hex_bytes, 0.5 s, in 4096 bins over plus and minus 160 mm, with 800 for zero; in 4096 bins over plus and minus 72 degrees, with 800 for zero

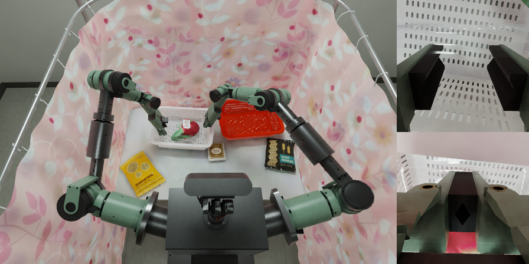R 12 1196 739, -31 95 1, 2 1 -100, 0. L -227 1216 721, 18 98 5, 7 4 -100, 37. Camera 1303, -2 87 50, 100 3 0

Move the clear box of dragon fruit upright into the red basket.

75480F5A58048637E4FFF8A08085F781C8217F9817
